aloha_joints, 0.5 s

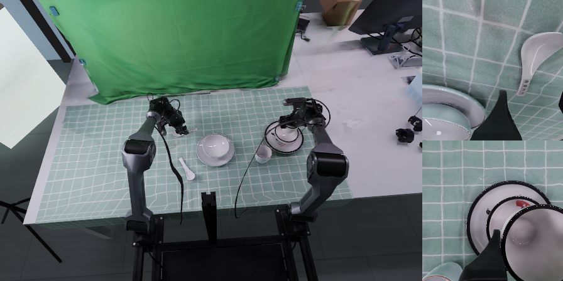R joints -11 96 -71 1 43 -12, 388 -344 131, 36 0 -93, 1 -100 1, 74. L joints -12 125 -102 -20 63 -108, 454 143 56, 9 -35 -93, 96 26 -1, 61. Camera -194 25 1022, 51 -1 -86, -6 -100 -2
[-0.208, 2.186, -1.772, -0.353, 1.102, -1.876, 0.62, -0.187, 1.684, -1.235, 0.010, 0.753, -0.211, 0.75]

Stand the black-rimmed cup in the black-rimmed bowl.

[-0.208, 2.186, -1.772, -0.353, 1.102, -1.876, 0.63, -0.176, 1.725, -1.165, -0.010, 0.648, -0.199, 0.51]
